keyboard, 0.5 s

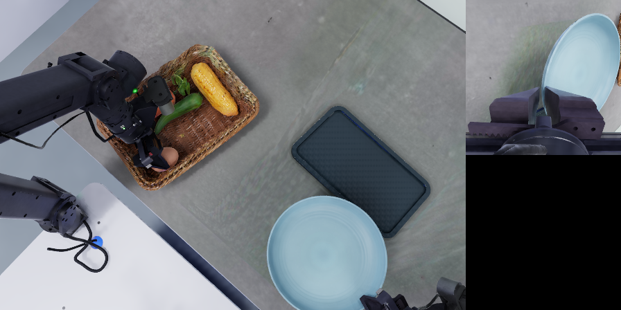R 223 661 -84, -38 83 41, -54 -56 63, 5. L -140 737 178, 46 81 -37, -32 53 78, 44. Camera 781, 0 97 24, 100 0 0

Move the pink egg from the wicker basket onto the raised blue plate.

R> x5 L> a3 r55 w5 x44
